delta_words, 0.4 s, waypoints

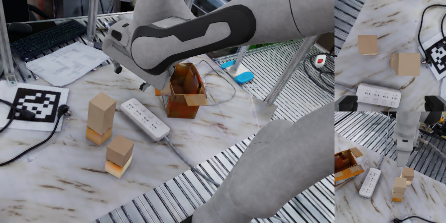R 22 519 629, -10 99 6, -87 -12 47, 74. Camera 815, 17 69 70, 97 -24 0

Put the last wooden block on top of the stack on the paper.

done
